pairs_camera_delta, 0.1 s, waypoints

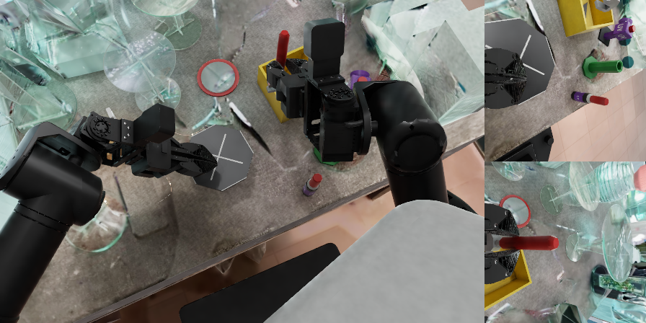R 74 -184 716, -21 -55 81, 97 -19 13, 18. L -61 4 757, 72 16 67, 9 94 -32, 0. Camera 836, 0 -30 -95

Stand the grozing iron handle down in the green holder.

R: position x=-1 y=+5 z=-9 rotation rx=-8.2 ry=-14.5 rz=+11.3 grip=-18 | L: position x=-2 y=-23 z=-14 rotation rx=-3.5 ry=+10.1 rz=-11.5 grip=+40
